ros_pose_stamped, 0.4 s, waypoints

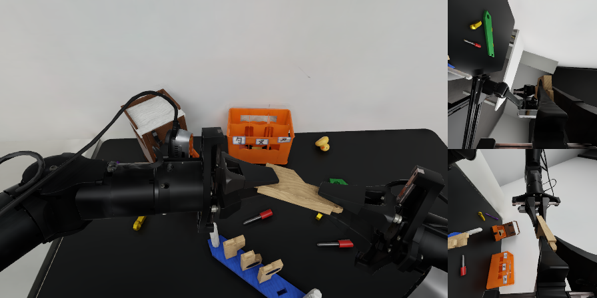R 162 -71 376, 51 86 -2, 28 -14 95, 13. L 186 -4 379, 15 -97 -19, 28 -14 95, 13. Camera 27 36 628, 65 3 -76, -1 -100 -4
right_pose: {position: {x: 0.1624, y: -0.0705, z: 0.3756}, orientation: {x: 0.293, y: 0.651, z: 0.696, w: 0.076}}
right_gripper: {position: 0.0129}
left_pose: {position: {x: 0.1863, y: -0.0039, z: 0.3785}, orientation: {x: 0.754, y: 0.155, z: -0.034, w: 0.637}}
left_gripper: {position: 0.0128}

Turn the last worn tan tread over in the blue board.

right_pose: {position: {x: 0.1623, y: -0.0705, z: 0.3830}, orientation: {x: 0.290, y: 0.644, z: 0.704, w: 0.076}}
right_gripper: {position: 0.0073}
left_pose: {position: {x: 0.1863, y: -0.0039, z: 0.3777}, orientation: {x: 0.754, y: 0.155, z: -0.034, w: 0.637}}
left_gripper: {position: 0.0285}
